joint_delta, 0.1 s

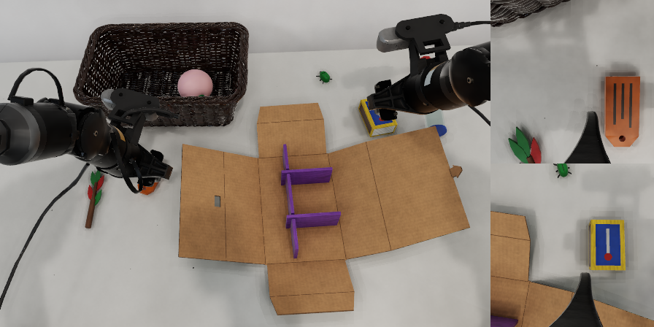R joints 15 102 -58 -4 22 6, 407 -207 111, 48 8 -87, 17 -98 0, 62. L joints -15 105 -49 1 19 5, 346 204 39, 28 -10 -95, -36 -93 -1, 47. Camera 6 11 625, 50 4 -86, -1 -100 -5

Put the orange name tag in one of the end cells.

R500500500500500500501 L497520503504480496499
